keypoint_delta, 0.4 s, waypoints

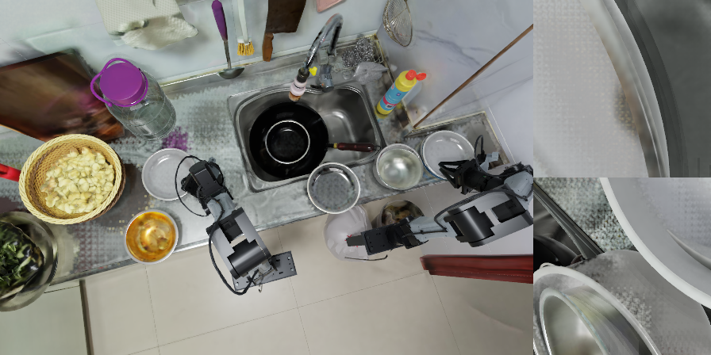R 573 959 266, -47 67 57, 42 74 -53, 21. L -265 1052 229, -63 71 29, 64 70 -33, 46. Camera 1085, 0 97 23, 100 0 0

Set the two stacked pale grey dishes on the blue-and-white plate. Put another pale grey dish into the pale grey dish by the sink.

R473481526476516458483506469 L495499500504501504505501507
